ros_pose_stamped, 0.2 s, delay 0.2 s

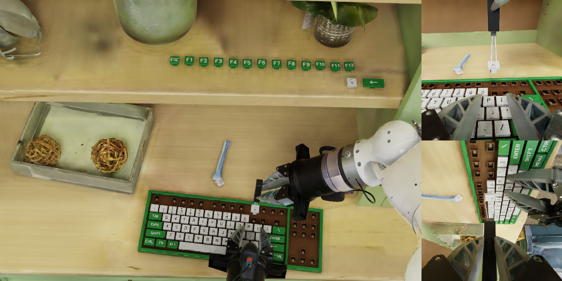R 549 -129 148, 10 72 -69, -99 12 -1, 15. L 510 -119 41, 93 -15 -34, -16 -99 -1, 31. Camera 9 -17 1196, 53 -1 -85, 0 -100 2
right_pose: {position: {x: 0.5495, y: -0.1288, z: 0.1480}, orientation: {x: -0.610, y: 0.686, z: 0.258, w: 0.300}}
right_gripper: {position: 0.0146}
left_pose: {position: {x: 0.5100, y: -0.1188, z: 0.0409}, orientation: {x: 0.817, y: -0.067, z: 0.572, w: 0.044}}
left_gripper: {position: 0.0311}

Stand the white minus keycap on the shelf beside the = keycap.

right_pose: {position: {x: 0.5486, y: -0.1298, z: 0.1471}, orientation: {x: -0.608, y: 0.688, z: 0.259, w: 0.299}}
right_gripper: {position: 0.0000}
left_pose: {position: {x: 0.5256, y: -0.1244, z: 0.0586}, orientation: {x: 0.783, y: -0.054, z: 0.618, w: 0.042}}
left_gripper: {position: 0.0316}
